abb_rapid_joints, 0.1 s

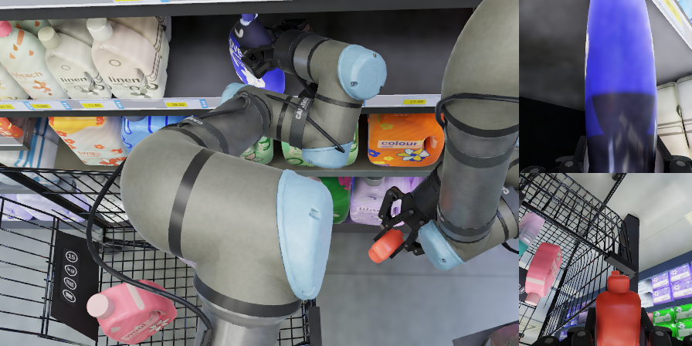R joints -80 -132 -148 5 134 70, 279 -208 -248, -20 65 -73, -89 -42 -14, 35. L joints -125 -145 -83 -6 139 133, 689 -84 -114, 72 42 -55, -49 87 1, 54. Camera 4 -7 860, 40 -1 -92, -27 -96 -10
T_ROB_R: MoveAbsJ [-79.7,-132.2,-148.4,5.3,134.2,69.5], vmax, fine, tool0;
T_ROB_R: g_MoveTo 35.5;
T_ROB_L: MoveAbsJ [-124.6,-145.2,-83.0,-6.3,139.4,133.2], vmax, fine, tool0;
T_ROB_L: g_MoveTo 53.6;

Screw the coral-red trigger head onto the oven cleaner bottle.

T_ROB_R: g_MoveTo 0.0;
T_ROB_L: MoveAbsJ [-124.6,-144.7,-83.0,-6.4,139.4,133.2], vmax, fine, tool0;
T_ROB_L: g_MoveTo 13.6;
